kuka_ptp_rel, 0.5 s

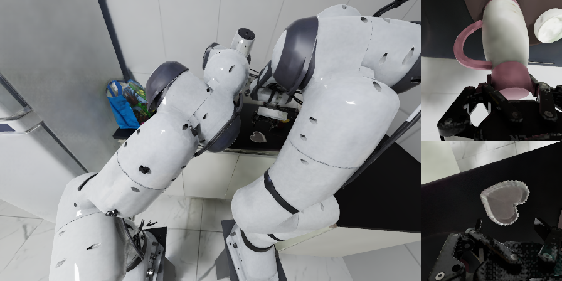R joints -2 9 -19 -127 3 136 -1, 505 -417 66, 0 0 -100, 42 91 0, 88. L joints -68 47 50 -71 -22 134 -26, 723 -226 228, 54 -2 -84, 4 100 0, 62. Camera -114 8 611, 69 -14 -71, -13 -99 7

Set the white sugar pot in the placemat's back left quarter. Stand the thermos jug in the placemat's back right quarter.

R: PTP_REL {A1 0.06, A2 1.24, A3 -0.10, A4 0.40, A5 0.82, A6 0.73, A7 -0.67}
L: PTP_REL {A1 -0.05, A2 -0.18, A3 -0.11, A4 -0.18, A5 0.08, A6 0.28, A7 -0.05}
L: GRIP(87.8)
